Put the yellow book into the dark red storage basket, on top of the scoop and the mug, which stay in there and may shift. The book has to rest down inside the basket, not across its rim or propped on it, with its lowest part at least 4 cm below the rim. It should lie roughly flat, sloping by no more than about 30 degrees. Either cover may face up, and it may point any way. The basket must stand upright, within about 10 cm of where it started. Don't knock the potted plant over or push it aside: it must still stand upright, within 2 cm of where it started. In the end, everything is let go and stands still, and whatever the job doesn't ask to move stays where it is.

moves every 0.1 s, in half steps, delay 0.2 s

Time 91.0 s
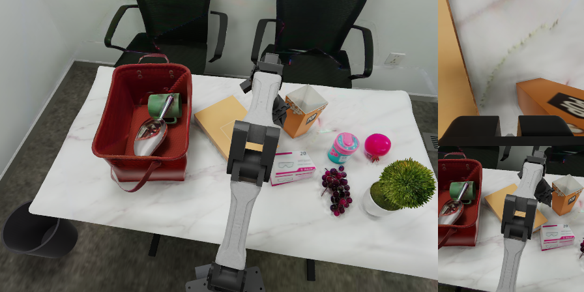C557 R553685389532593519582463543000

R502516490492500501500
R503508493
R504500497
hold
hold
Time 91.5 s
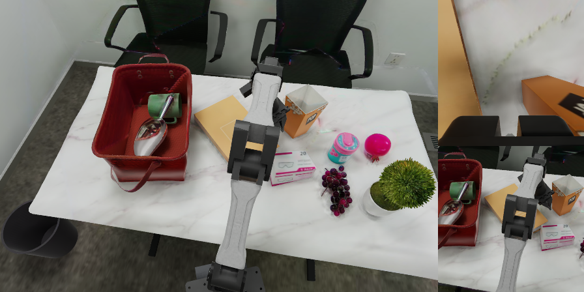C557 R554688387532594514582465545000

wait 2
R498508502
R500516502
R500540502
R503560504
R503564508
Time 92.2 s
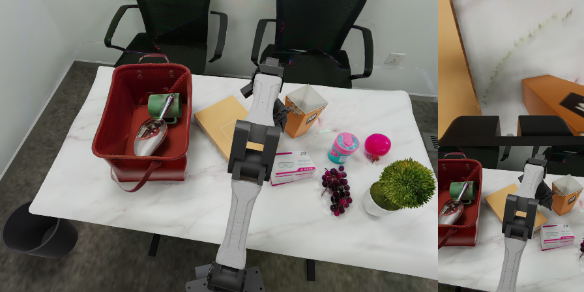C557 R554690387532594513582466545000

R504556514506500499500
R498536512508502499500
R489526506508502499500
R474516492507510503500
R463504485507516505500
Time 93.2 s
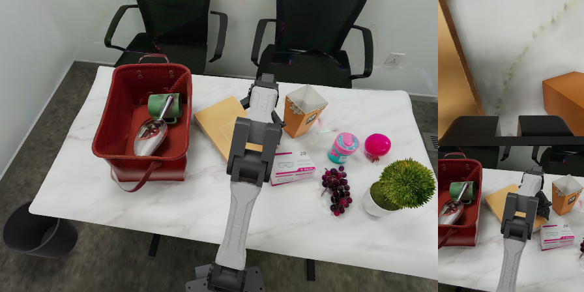C557 R551701381532594510588466534000

R431494458505530519500
R430496456505530521500
R430496456503530520500
R435496459503526520500
R440496465503522518500
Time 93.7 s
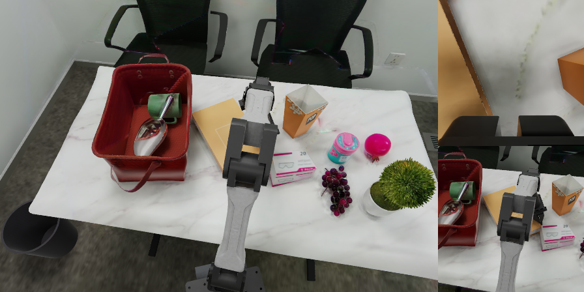C557 R543700374528596507594471518000

R451492473502516516500
R463490483504512512500
R477472493504508510500
R487456496504506510500
R484428515510502511514
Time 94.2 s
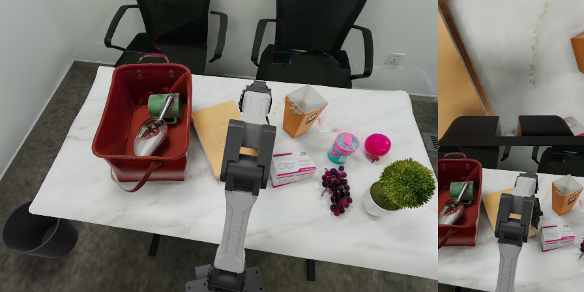C557 R538700369525597505596475509000

R481406533516498512507
R456408568529492520518
R433420589538486526507
R408446611543482532528
R388466629548476535514
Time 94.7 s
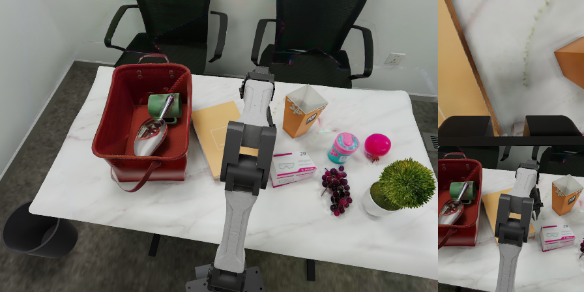C557 R536688378519597516598480508022

R379488646550474537526
R379508656550474537514
R383518660550474537524
R384514664554476536513
R388510655554476536515
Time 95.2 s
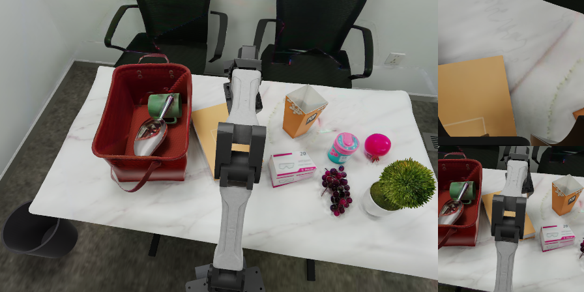C557 R517685403497590543598494519059

R391508648552478536500
R409504619543482532505
R429502592535486527500
R452494556523492521500
R467486535516494514500
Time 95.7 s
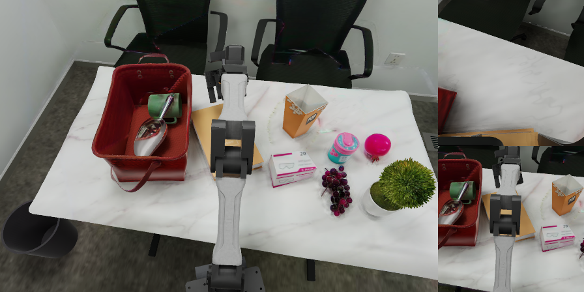C557 R502691426477575562595505530074

R473482524512496510500
R478486518509496509500
R480490515507498507500
R480494513505498505500
R483496509503498506500
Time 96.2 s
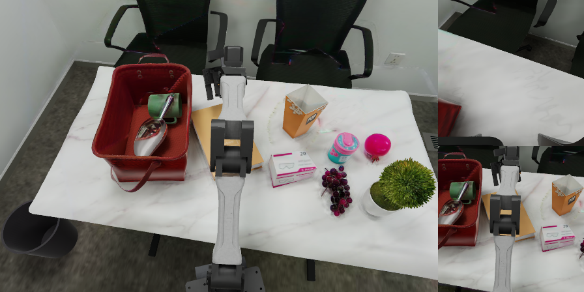C557 R499690429473570566595507532074

R485498506
R490502502
R498504500
hold
hold
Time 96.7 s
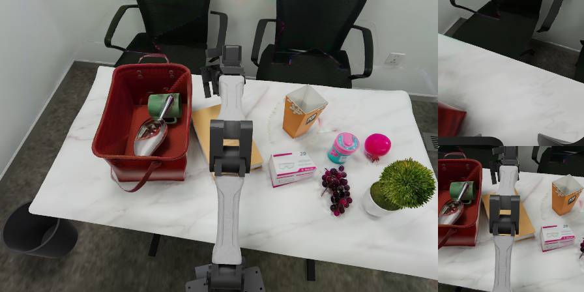C557 R497690430470569566594509533074

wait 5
R500508500500498498500
R496516501500496500500
R486538504498490500500
R479558507498486500500
R473570508498482500500
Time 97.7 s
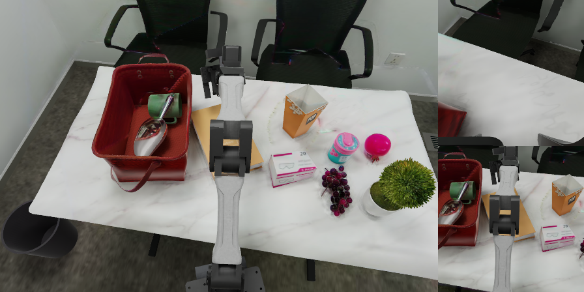C557 R497691431469569566594509534074

R470570505498480500500
R474544500502482500500
R479518495504486501500
R492502477504492501500
R503500457
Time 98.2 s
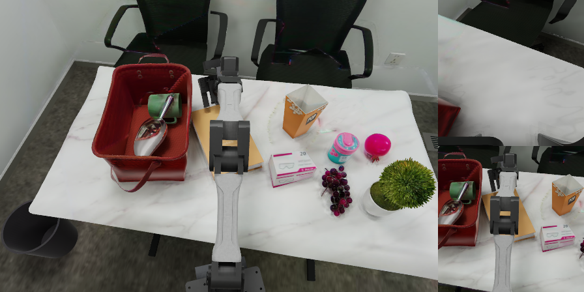C557 R493703431464570562591511541074

R512496431496500501500
R515496417492502501500
R516496408492504501500
R520496406494502499500
R518498404494500499500
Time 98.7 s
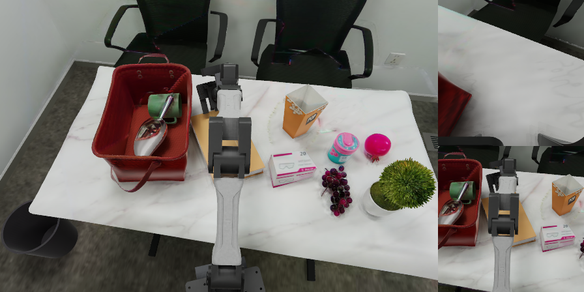C557 R493703422462568563589509544074

R514498405494496499500
R505500404494492499500
R501500401492486499500
R496502397492482499500
R494502396491478497500
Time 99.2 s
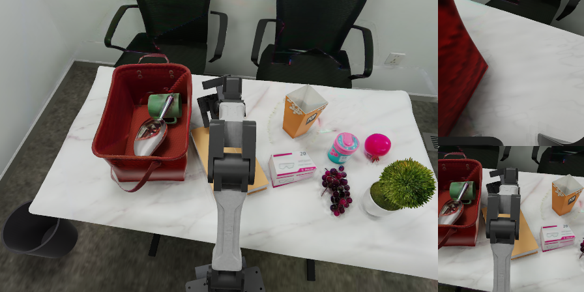C557 R494702406461568561588510546074

R496502393489476496500
R497504391487476494500
R504504392482476491500
R507506392478478489500
R510506405478482489500
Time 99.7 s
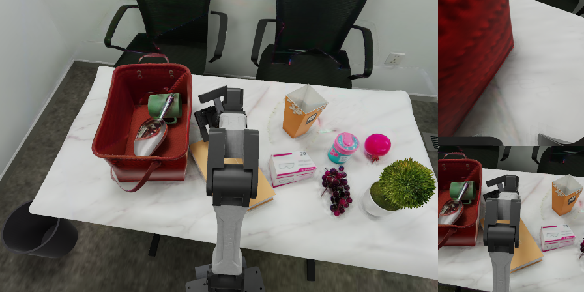C557 R493701392454570554582510556074

R509506418478486491500
R510508436483492493500
R510506448487494494500
R509506454489496496500
R509506456489498496500
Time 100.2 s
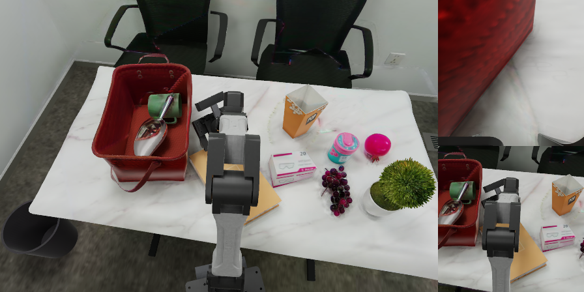C557 R493700384452574547578511562074

R510506458489498496500
R510506460489500496500
R509506466489500496500
R507506479491500497500
R504506487495502497500
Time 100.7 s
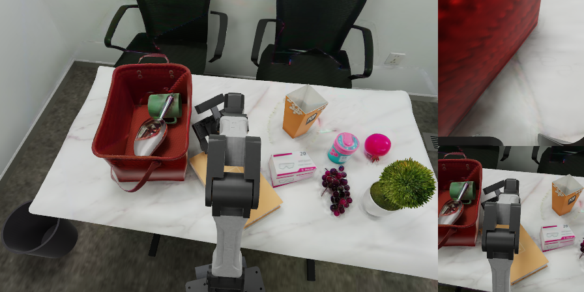C557 R493700380452576544577511563074

R503506493
R503506495
R502506500
R502504500
R500504500
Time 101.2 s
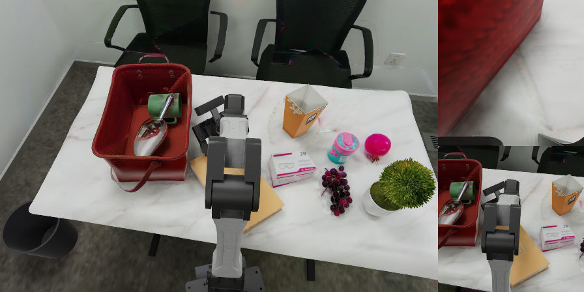C557 R494700379453577543577511563074

R500504500
hold
R500504500
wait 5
R499502494496498501500
R502502486494496499500
R505502467489492496500
R510502450485488492500
R518502430479486485500
R524500419479484481500
R534496418480486475500
R540494421484488472500
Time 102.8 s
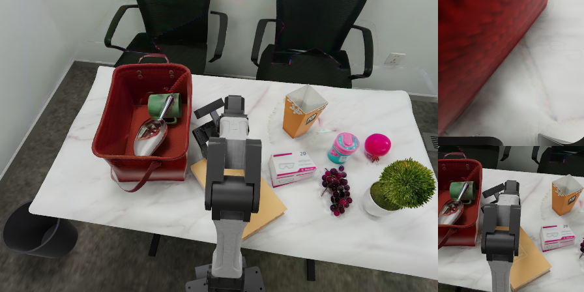C557 R495701372456582536576513564074

R548494430487492470500
R555490437491494467500
R560490446491496467500
R566488453491498467500
R563488464490498473500
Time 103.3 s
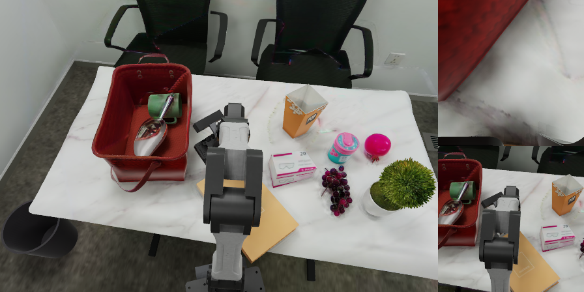C557 R503701357469592524576509564074

R560488470492498477500
R546486485495496483500
R530484497500496488500
R514468514505494491500
R502454526507494495500
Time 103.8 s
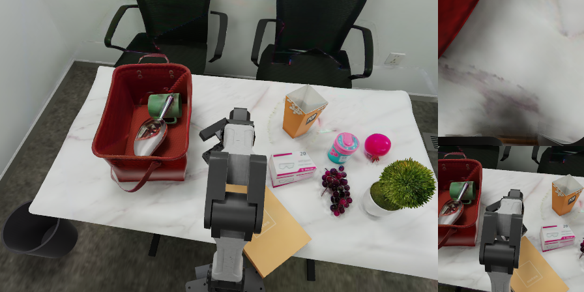C557 R512701350481597516579505561074

R500426528510498502500
R502406528515504506500
R521400495515520518500
R540398459516534528500
R561410424514552538500
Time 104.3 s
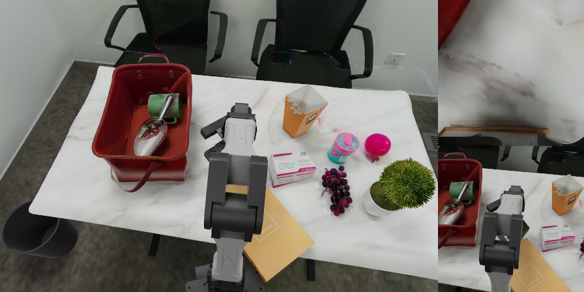C557 R514694347485598512581506559074

R566430401513562547500
R559450386512566551500
R557460384514568552500
R556462392521568547500
R559464400527568542500
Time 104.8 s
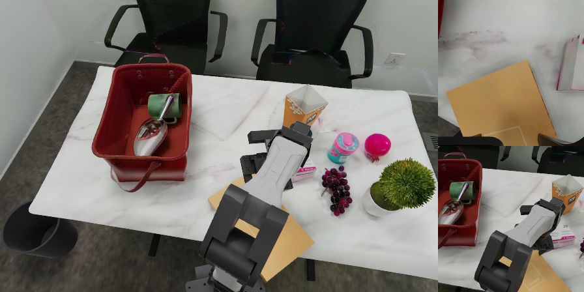C557 R532684322471593522596527511074

R558472404532566538500
R558480406534566535500
R553504413537564541500
R550522417539564543500
R546544432543562542500
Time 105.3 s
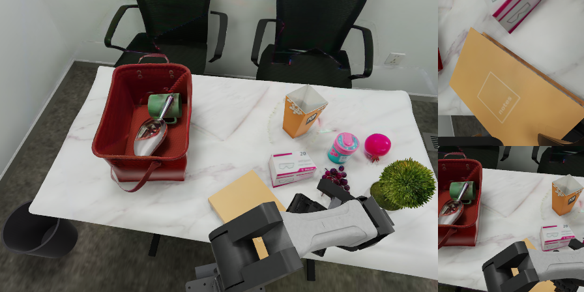C557 R543682295464580548573556461074

R547558440545560540500
R542574455544554536500
R541584461541550530500
R539572476533540515500
R540558486523530503500
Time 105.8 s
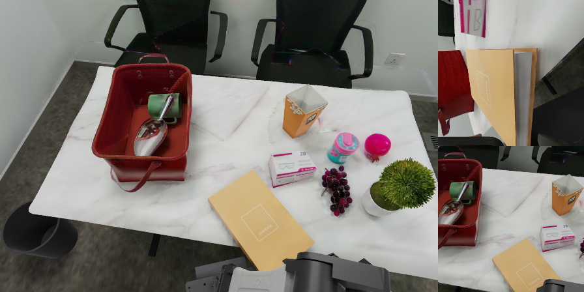C557 R543695281461548578519588456074

R542534496512518486500
R544520499505512479500
R543514501502510475500
R541512502503508477500
R540512500501508478500
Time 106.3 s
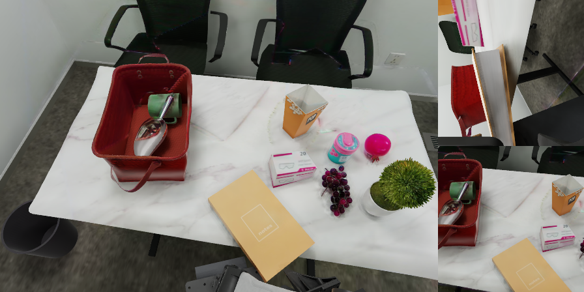C557 R543700279465537586504592462074

R538514500501506478500
R533512501501506482500
R522512501500504486500
R514508500498502490500
R508506499499500494500
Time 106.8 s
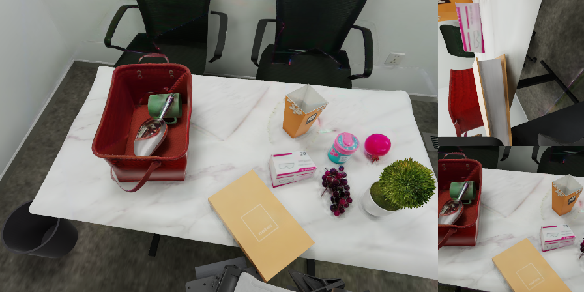C557 R547701280470538587510592463074

R504504497
hold
hold
hold
hold
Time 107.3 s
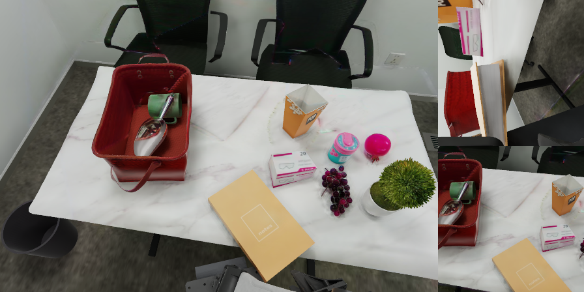C557 R548702280472539588513592463074

R492498503502496502500
R487498508505494503500
R474498516511488506500
R462496526518480511500
R447494539523476515500
R438490544525474518500
R442486543521478515500
R452486544516484514500
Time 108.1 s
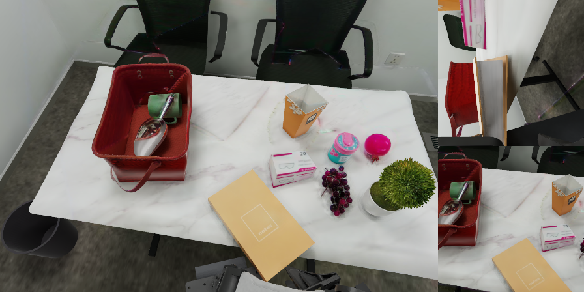C557 R543703284461532587515595472074

R464486540512492510500
R471488537507498509500
R480492527505502505500
R487496520
R496498513
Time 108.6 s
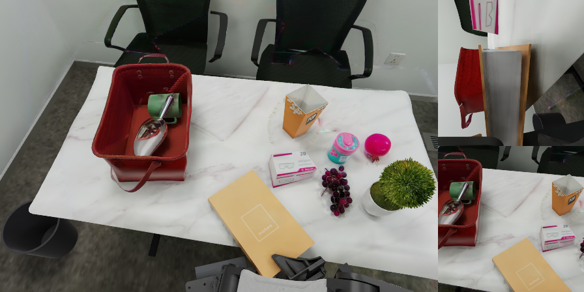C557 R535702291453523585511597480074

R499498508
R499498506500502500460
R499496504500500500460
R499496504500500500460
R500504502497500496460
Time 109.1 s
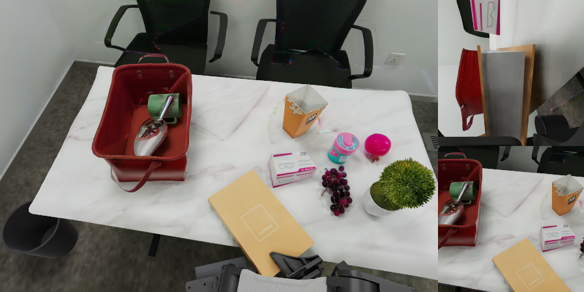C557 R535701292454521586509598481048

R500506500497500496460
R502506498497500496460
R502506498
R502506498
R502506498
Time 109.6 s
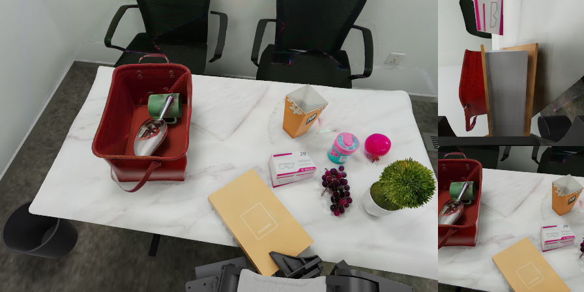C557 R534700293454521586509598481047

R502508498
R502508498
R502508498
R502508498
R502508498
R502508498
R502508498
R502506498
R504506497
R504506499
R501500504
R497494509
R489478520499502496490
R482464529501502496490
R476448540502504498490
R473438545504504499490
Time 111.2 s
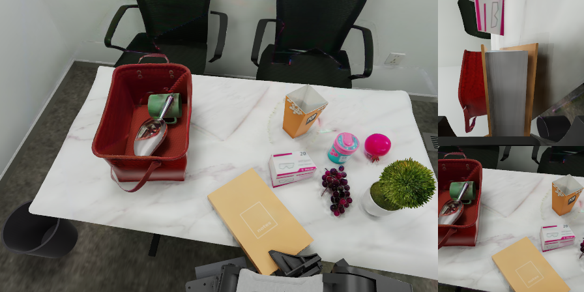C557 R533698295455524586511597479047

R467424548503506504490
R465414550503508508490
R462402553498510510490
R460392555494512515490
R458386555490514516460
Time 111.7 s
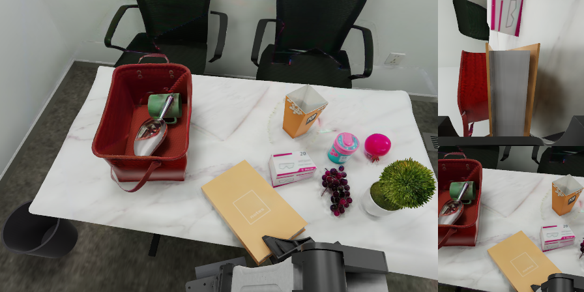C557 R529689302458531586518595475044

R458382553487514518460
R460378555483508519460
R464374554478504518461
R473358561476504514462
R471342561472506516462
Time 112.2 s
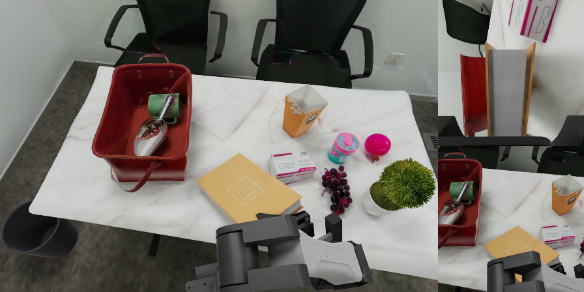C557 R526672312465546582532588465039

R465334562471508521490
R459336561469512525490
R448344559472516527490
R442352556474518526490
R434360555478520528490
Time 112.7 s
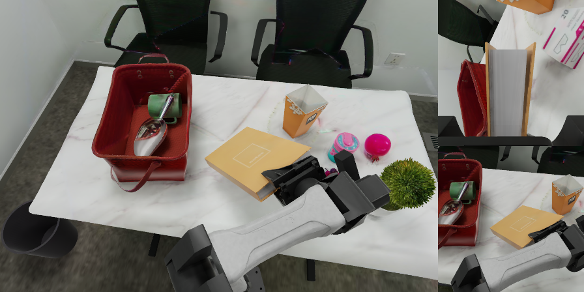C557 R527641328473558577546578457039

R430370555480522527490
R420388557480524529490
R412402558480526527490
R398428560478526526490
R392452563477528522490
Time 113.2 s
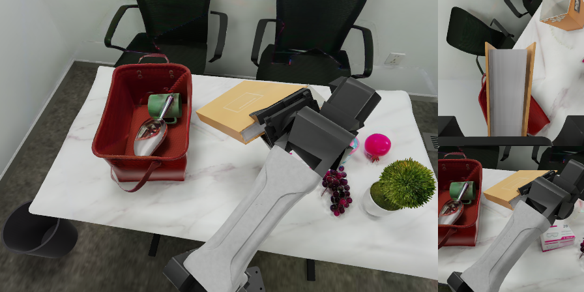C557 R514610344480557580544578456039

R385492564474532518490
R383520565474536512490
R384548562475538508490
R389560566480542503490
R394572563490544500490
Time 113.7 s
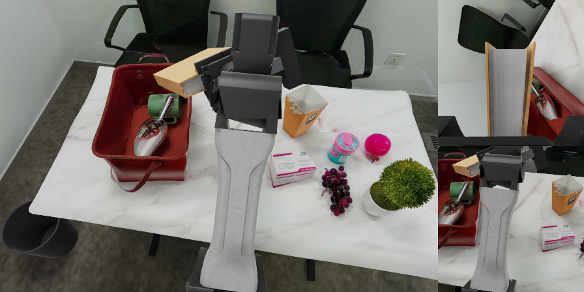C557 R484600357481557580535580451039

R394584563495546497490
R394596559503546495490
R394596559511546494490
R405592553519546493490
R413584550525544492490
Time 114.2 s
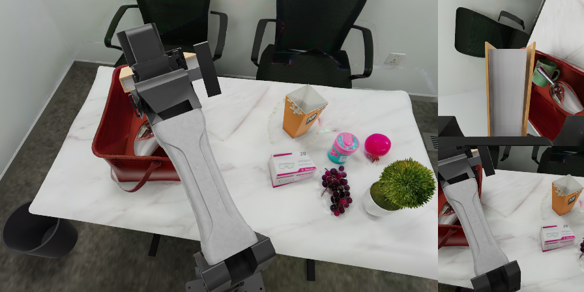C557 R454612366492555583524582448039

R444564541525538490490
R468548531521532489490
R499530520512524488490
R516522514504518487490
R521526505498512484490
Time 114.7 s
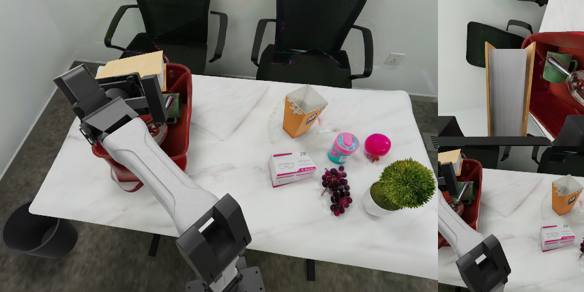C557 R437621373506541591515590458039

R518538499491508481490
R516544496487504480490
R516546496487504480490
R513546494487502480490
R511540492487500482490
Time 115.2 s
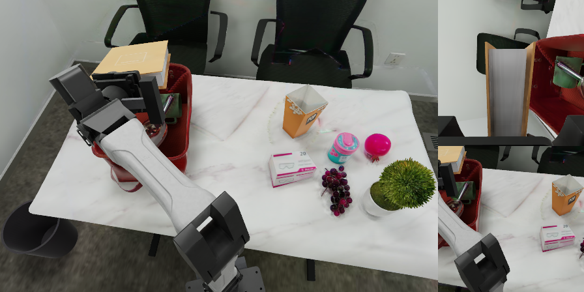C557 R438619375510537592511592462039

R511534492488500486490
R509526493490498489490
R505516493493498493490
R501508496
R499504496
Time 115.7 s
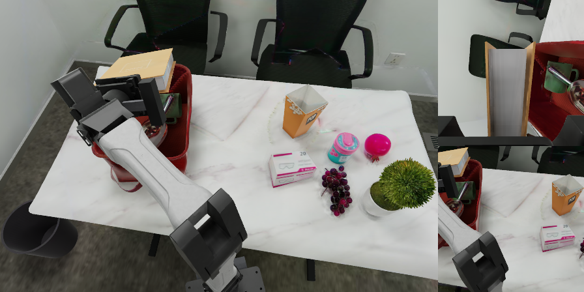C557 R440624374514541590517589457039

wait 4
R498496500
R498496500
R498496500
R498496500
R498494500
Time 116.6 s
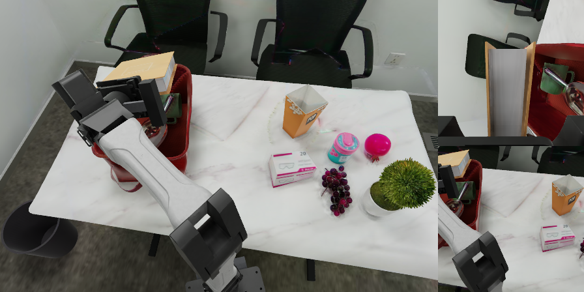C557 R440625373514542590519588456039

R498494500
R500494500
R500494500
R498504500502502500490
R496512501502504498490
R488538502503506493490
R484558504505510491490
R477580508506512489490
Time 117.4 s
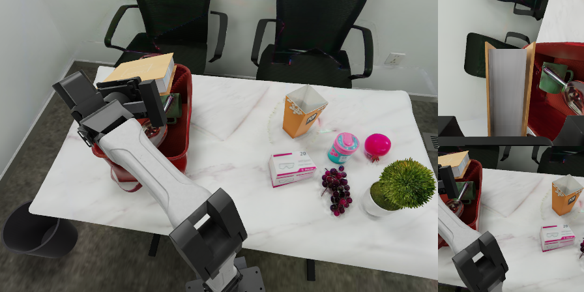C557 R440627373514543589519587455039

R474588514506514487490
R482584527509516491490
R489574534509518495490
R499558533510516498490
R503546530510516500490
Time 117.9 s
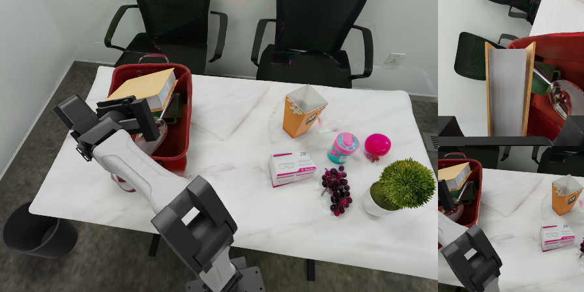C557 R435646374521542588526585453039

R505534521510512500490
R504530516510510500490
R506524511508508501490
R506518511506508501490
R505510509506508499490
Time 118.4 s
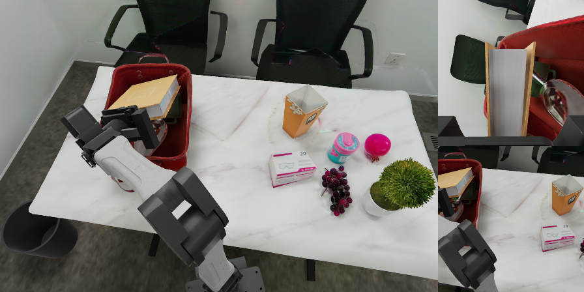C557 R434654377523540588525586454039

R505506509506508499490
R507506507504508499490
R507508507504508497490
R509510507504508497490
R509510507503508495490
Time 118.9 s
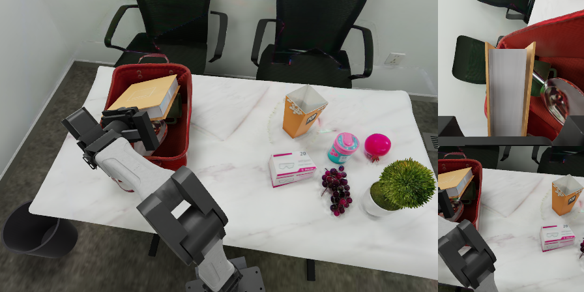C557 R434654377523540589523587456039

R507508505502506498490
R505504503
R504500499
R502498500
hold
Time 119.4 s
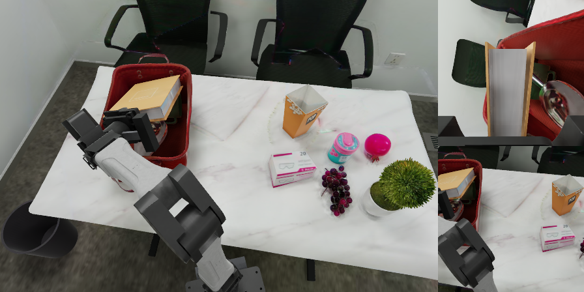C557 R435655378526538589523587456039

hold
hold
R500500498500498498536
R500500500500498498536
R500500500500498498535
R499504496498498498514
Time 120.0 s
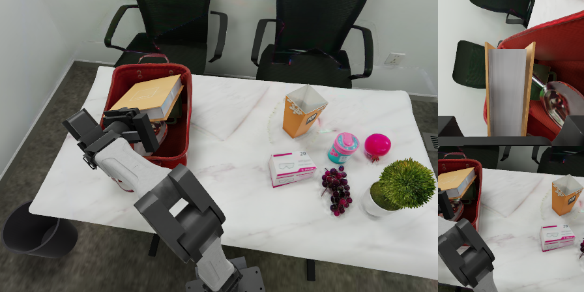C557 R435654378527537589522587457060

R499506496
R499506496
R499506496
R499506496
R499508492491492497500
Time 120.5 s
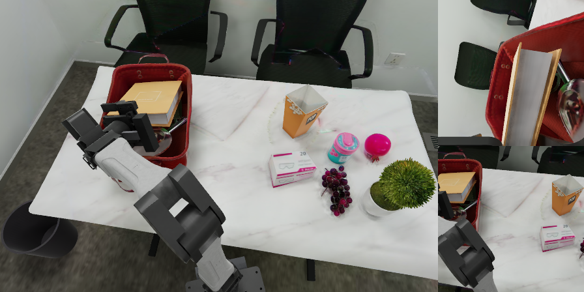C557 R435654378527537589522588457074

R498510488487488496500
R497514480479478493500
R500514474470472492500
R503514467462466492500
R505516465456462493500
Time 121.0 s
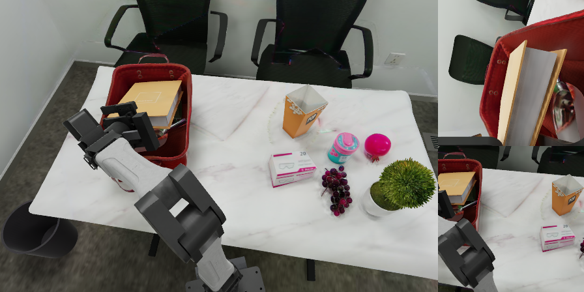C557 R434657377522543588529583452074

R502522463448462494500
R501520465445462496500
R503522467443466501500
R505534469441470501500
R510556470436476502500
